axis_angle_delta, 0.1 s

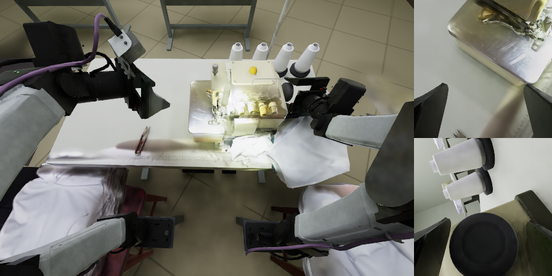R 466 -266 89, 89 16 -43, -43 1 -90, 87. L 353 146 211, 52 -74 -43, -81 -59 3, 86. Camera 68 -3 554, 41 3 -91, 3 -100 -2

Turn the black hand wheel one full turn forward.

right position: 0.3 0.4 0.3; rotation: -0.68 -0.30 -0.67 2.2; gripper: 8.7
left position: 0.0 0.0 0.0; rotation: -0.01 -0.95 -0.31 0.1; gripper: 8.7
